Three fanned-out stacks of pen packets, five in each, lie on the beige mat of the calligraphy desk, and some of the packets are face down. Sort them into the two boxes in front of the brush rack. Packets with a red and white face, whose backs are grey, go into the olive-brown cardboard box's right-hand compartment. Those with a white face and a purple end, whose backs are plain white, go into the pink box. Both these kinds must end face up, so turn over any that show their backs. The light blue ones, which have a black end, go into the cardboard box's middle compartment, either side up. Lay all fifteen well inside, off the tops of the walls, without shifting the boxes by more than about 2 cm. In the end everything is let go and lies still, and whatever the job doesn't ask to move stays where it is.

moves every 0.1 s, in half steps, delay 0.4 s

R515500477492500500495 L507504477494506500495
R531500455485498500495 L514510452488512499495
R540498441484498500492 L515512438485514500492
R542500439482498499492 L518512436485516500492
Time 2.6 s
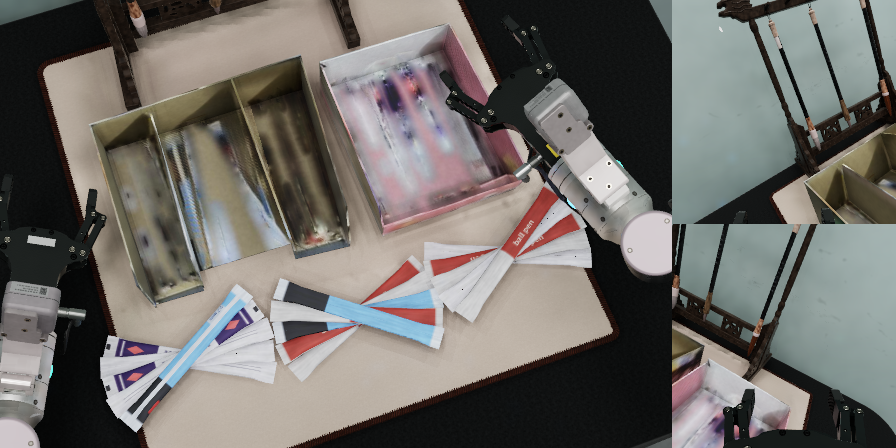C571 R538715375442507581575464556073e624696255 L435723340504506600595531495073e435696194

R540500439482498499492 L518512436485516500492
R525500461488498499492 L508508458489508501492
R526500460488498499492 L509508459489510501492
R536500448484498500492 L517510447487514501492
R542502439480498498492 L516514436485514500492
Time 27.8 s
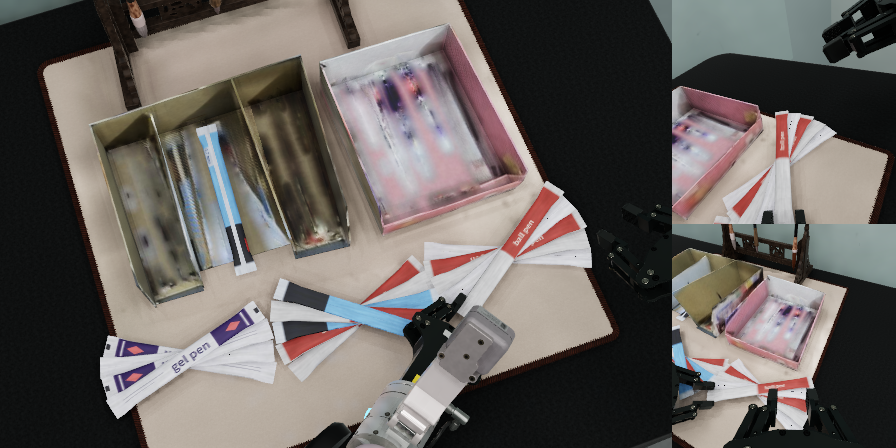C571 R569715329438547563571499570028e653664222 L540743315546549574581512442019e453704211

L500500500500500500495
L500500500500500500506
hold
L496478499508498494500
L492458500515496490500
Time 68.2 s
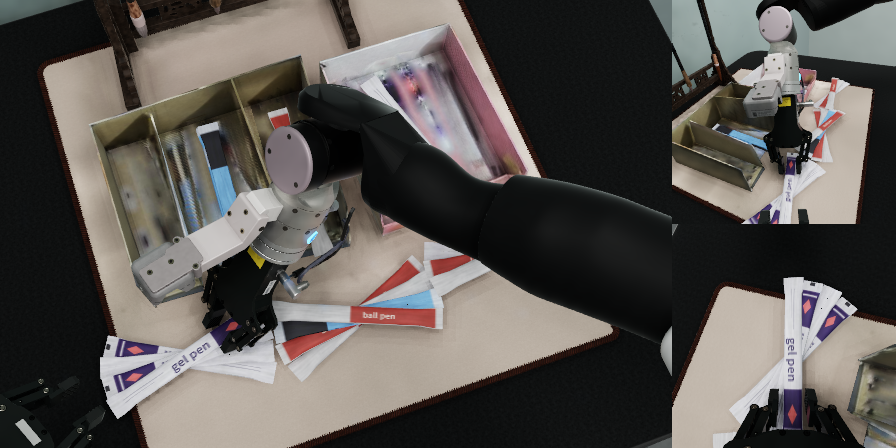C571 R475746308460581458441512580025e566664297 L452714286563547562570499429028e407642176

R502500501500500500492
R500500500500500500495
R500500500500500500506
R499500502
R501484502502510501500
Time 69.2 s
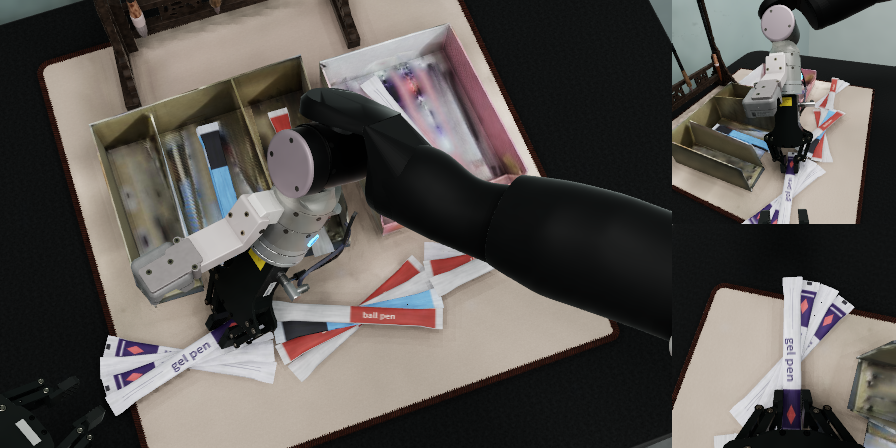C571 R475744308457582462447512584017e572663299 L452714286563547562570499429028e407642176

R538430536506538502500
R541436539506538502500
R544450542504536501500
R544458542503532503500
R534472528501522502500
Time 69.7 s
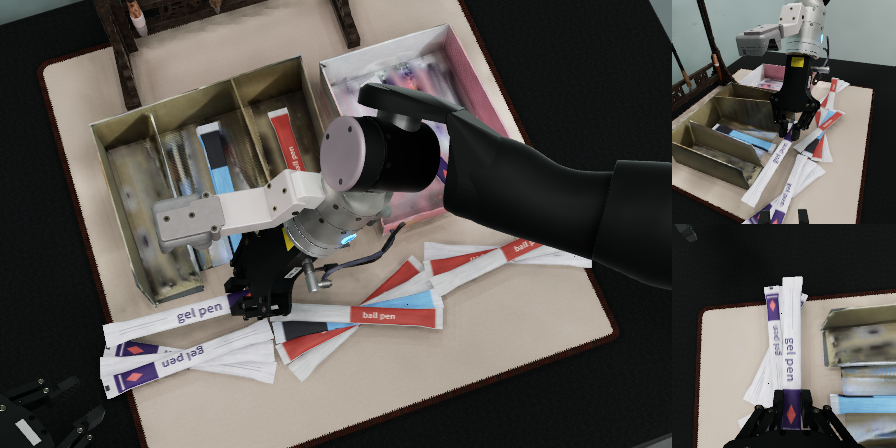C571 R481728314449583480476509597017e589660301 L452714286563547562570499429028e407642176

R535480531501524502500
R545480540503532503500
R535486531501524502500
R534494528501524502500e530500488
R544496542503532503500e535502485
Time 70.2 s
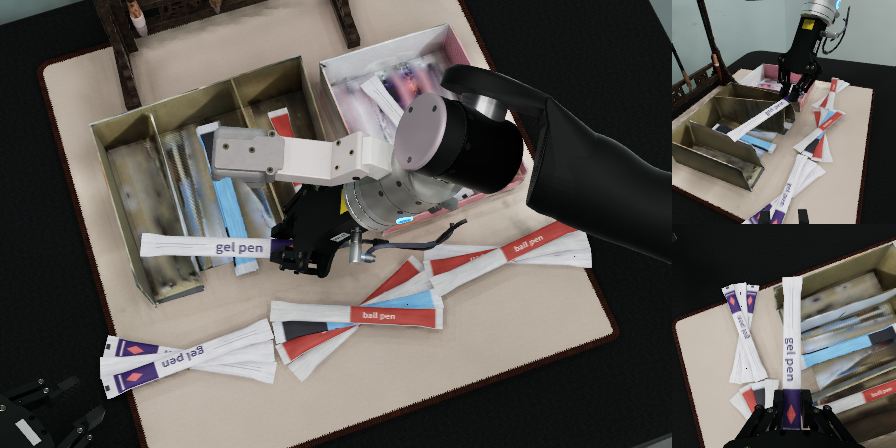C571 R492718325445583500507505600017e605661298 L452714286563547562570499429028e407642176

R537498531502522501500
R534504528502522501500
R542508541503532503500
R534508526501522502500e524498490
R532514526501522502500e523492492
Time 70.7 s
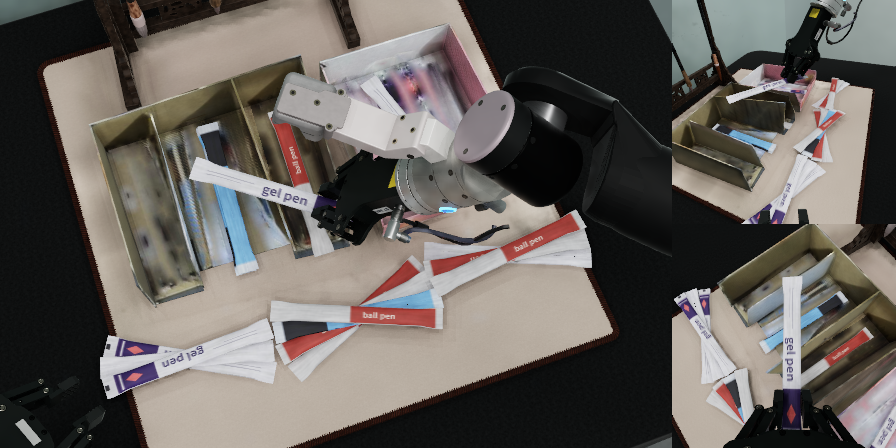C571 R502716334445582515530503595017e613664295 L452714286563547562570499429028e407642176

R544520542506532502500
R532518526502522501500
R528520520501520502500
R531522531503528503500
R531524523502524501500e508506492
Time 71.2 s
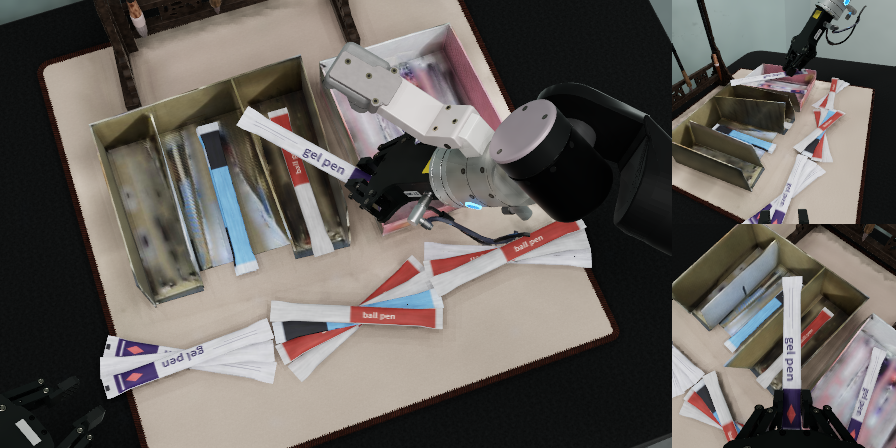C571 R513720344450580532555501584017e618666291 L452714286563547562570499429028e407642176

R522518519501518502500e507502496
R520518518502516501500
R518520516502514501500
R513514512501512502500
R509510511499508502500
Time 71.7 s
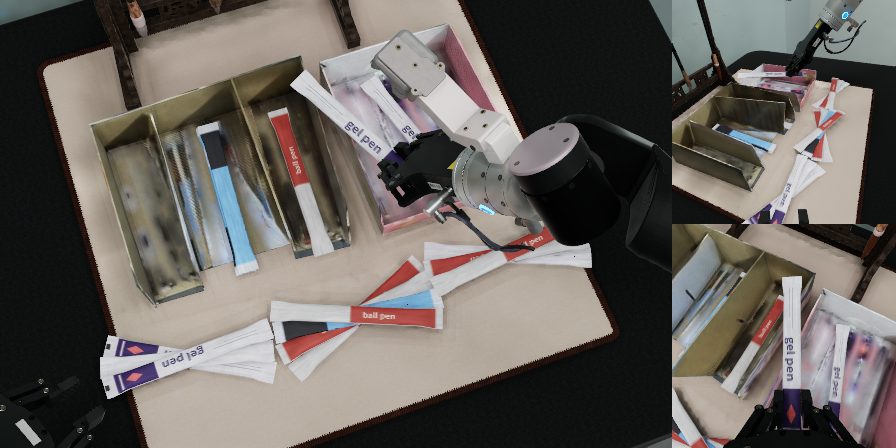C571 R519725350456579543570500572017e621670287 L452714286563547562570499429028e407642176

R507508510500508500500
R507506510502508501500
R504506507501506502500
R506508508501508502500
R506506508500506500500
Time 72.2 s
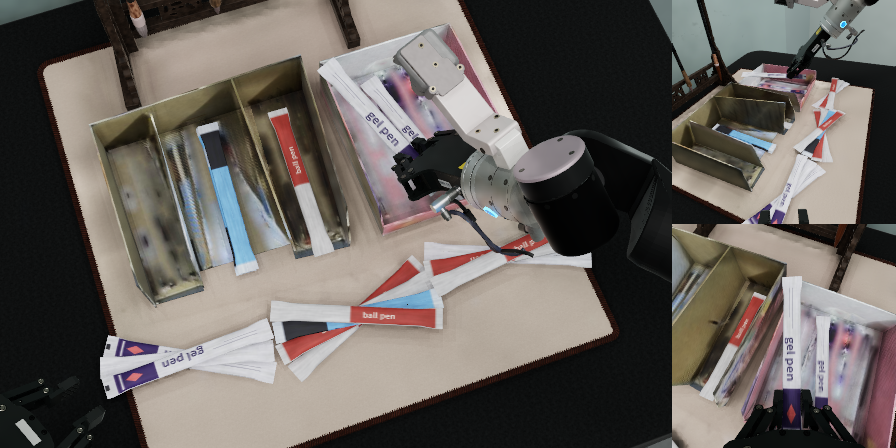C571 R523729353460578547576500565017e622671286 L452714286563547562570499429028e407642176

hold
hold
R499496502
R499496502
hold
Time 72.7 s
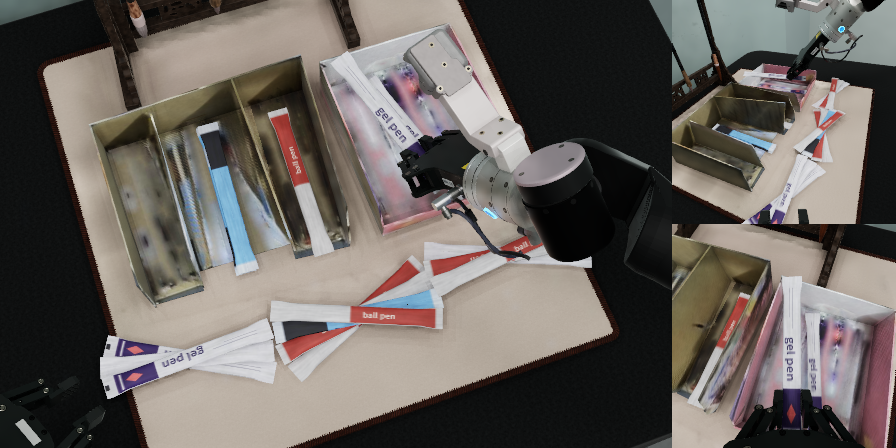C571 R525731354462578550579500561017e621673286 L452714286563547562570499429028e407642176

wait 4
R498500499
R500502500
R499530502495500496500
R499552502490502493500
R499554498488500490500
R499530498493500494500
R498524499
R498528499499500498500
R501530496
